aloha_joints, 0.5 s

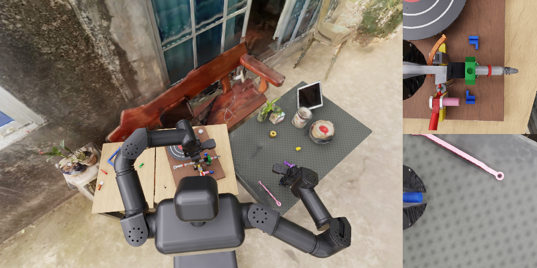R joints -104 -122 121 -125 1 32 69, 208 -525 44, 5 8 -100, 87 -49 0, 14. L joints -121 12 -113 -101 121 66 7, 357 -9 154, 2 -7 -100, -97 -24 0, 12. Camera -93 -20 1300, 49 -3 -87, -9 -100 -2
[-2.119, 0.215, -1.980, -1.767, 2.110, 1.155, 0.123, 0.13, -1.817, -2.129, 2.117, -2.178, 0.016, 0.559, 1.199, 0.15]

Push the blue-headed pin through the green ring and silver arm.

[-2.056, 0.249, -1.928, -1.771, 2.098, 1.153, 0.176, 0.00, -1.817, -2.129, 2.117, -2.178, 0.016, 0.559, 1.199, 0.00]
